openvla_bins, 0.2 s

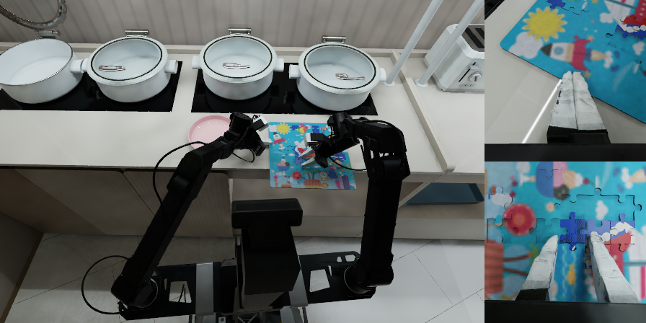R 224 -5 949, -68 38 63, 4 -84 54, 35. L 106 -78 999, 76 -6 64, 46 75 -47, 0. Camera 809, 0 -55 -84

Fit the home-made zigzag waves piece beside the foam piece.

128 128 128 128 128 128 105 127 128 128 128 128 128 0
